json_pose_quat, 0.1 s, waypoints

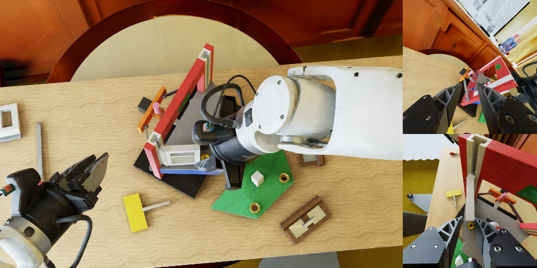R 330 -18 206, 3 51 -86, 100 -7 -1, 22. L 333 156 235, 72 -57 -40, -21 -73 65, 29. Camera 110 14 1064, 29 -4 -96, -12 -99 0
{"right": {"position": [0.330, -0.018, 0.206], "rotation": [0.183, -0.706, -0.657, -0.190], "gripper": 0.022}, "left": {"position": [0.333, 0.156, 0.235], "rotation": [0.367, 0.835, 0.052, 0.407], "gripper": 0.029}}

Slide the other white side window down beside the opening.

{"right": {"position": [0.337, -0.073, 0.220], "rotation": [0.256, -0.799, -0.505, -0.202]}, "left": {"position": [0.386, 0.234, 0.186], "rotation": [0.207, 0.896, 0.051, 0.389], "gripper": 0.030}}
